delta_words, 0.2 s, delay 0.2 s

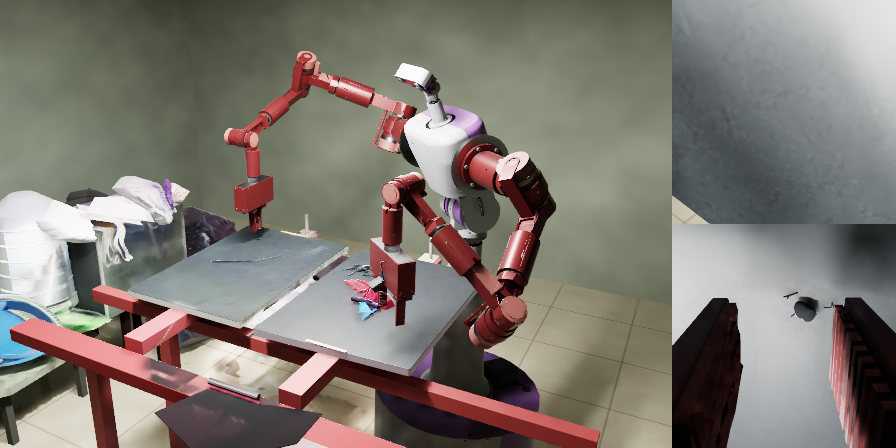R -269 760 2054, 0 100 1, 47 0 88, 22. L 132 732 1401, 2 100 1, -34 -1 94, 92. Camera 810, 0 34 94, 100 0 0

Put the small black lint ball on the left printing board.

R left 7 away 14 cw 2 close 1 L right 2 down 1 tipaway 0
